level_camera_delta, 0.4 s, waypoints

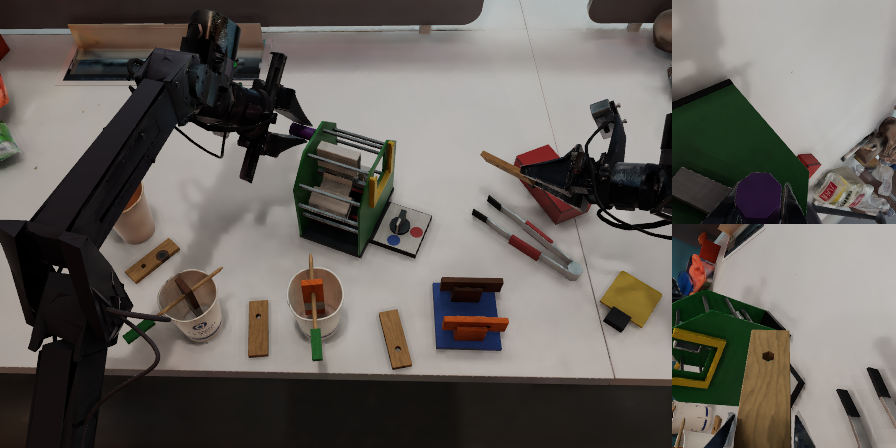R 241 594 484, -80 37 47, 51 83 21, 25. L -69 584 566, 60 72 34, 31 -61 73, 18. Camera 711, -3 82 57, 100 4 0

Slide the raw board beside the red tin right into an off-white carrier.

R422495480475475542475 L500500500500500500488
